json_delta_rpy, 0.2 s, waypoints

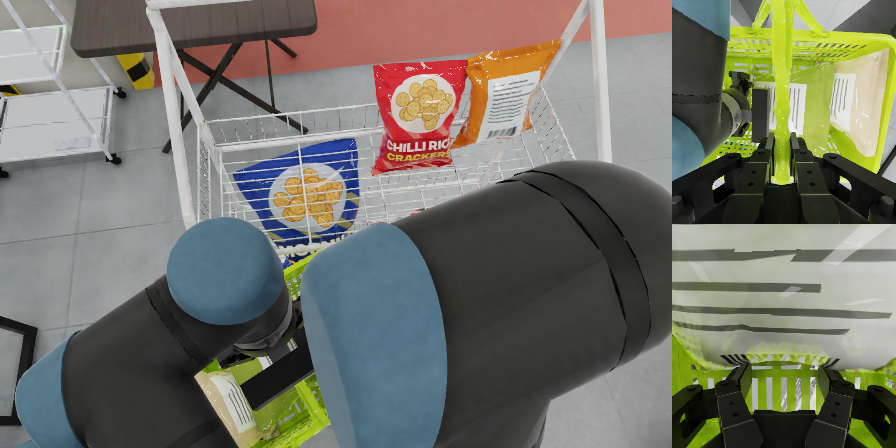R 306 -10 780, -4 10 -99, 93 38 0, 58. L 264 64 1076, 0 1 -100, -42 91 1, 11. Camera 152 1 1651, 42 -7 -91, -15 -99 1

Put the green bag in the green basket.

{"right": {"position": {"x": -2.9, "y": 4.0, "z": -0.4}, "rotation": {"roll": 1.2, "pitch": 0.8, "yaw": -0.1}, "grip": 0.68}, "left": {"position": {"x": 0.3, "y": 0.0, "z": -0.1}, "rotation": {"roll": -0.1, "pitch": -0.1, "yaw": 0.6}, "grip": 0.00}}
